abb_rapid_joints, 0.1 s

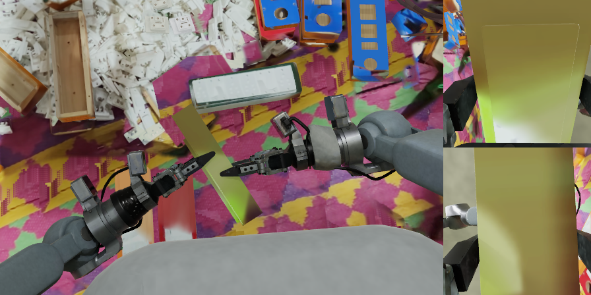R joints -33 47 -53 69 86 -22 -66, 270 -1 241, -14 99 -3, 25 1 -97, 81. L joints 62 -46 31 -78 -100 -1 56, 303 16 250, 45 -88 11, -25 -1 97, 82. Camera 96 16 1201, 22 -2 -97, -9 -100 0
T_ROB_R: MoveAbsJ [-33.0,46.6,-53.0,69.5,86.0,-22.2,-65.8], vmax, fine, tool0;
T_ROB_R: g_MoveTo 80.8;
T_ROB_L: MoveAbsJ [61.9,-46.2,31.2,-78.1,-99.9,-0.6,56.3], vmax, fine, tool0;
T_ROB_L: g_MoveTo 81.5;

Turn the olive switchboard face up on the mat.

T_ROB_R: g_MoveTo 45.9;
T_ROB_L: g_MoveTo 40.8;
